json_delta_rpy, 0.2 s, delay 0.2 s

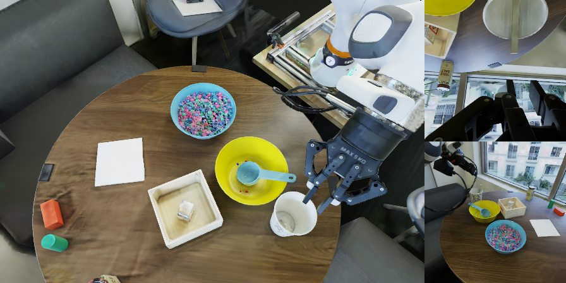R 637 273 218, 69 11 -71, -17 99 -1, 24. Camera 857 247 677, -32 -34 -89, -74 67 1

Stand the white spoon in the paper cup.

{"arm": {"position": {"x": 0.3, "y": -0.4, "z": 0.1}}}
